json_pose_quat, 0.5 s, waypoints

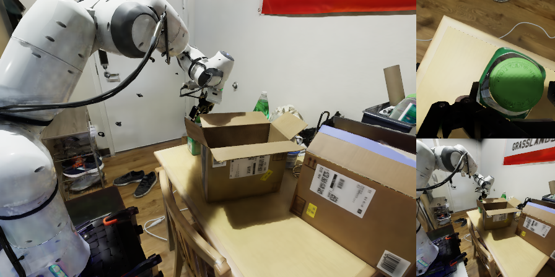R 623 343 186, -14 40 -91, 94 33 0, 76. Camera 120 -470 602, 51 72 -48, 83 -56 3
{"arm": {"position": [0.623, 0.343, 0.186], "rotation": [0.178, -0.565, -0.796, -0.124], "gripper": 0.076}}

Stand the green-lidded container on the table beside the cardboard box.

{"arm": {"position": [0.625, 0.344, 0.264], "gripper": 0.084}}
